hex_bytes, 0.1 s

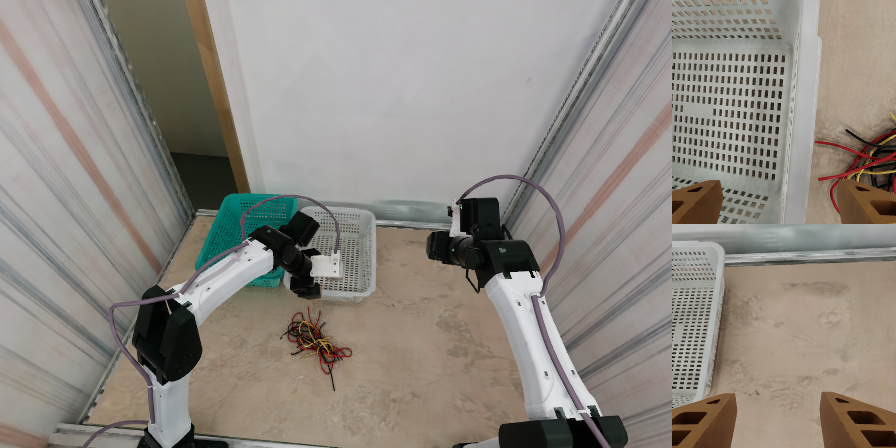R 259 566 473, 0 72 70, 99 7 -7, 41. L -42 718 479, 38 90 20, 1 22 -98, 57. Camera 880, 1 72 69, 100 -1 0

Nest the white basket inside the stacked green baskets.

8008008008008008008C381E80E80F7F47F4825612
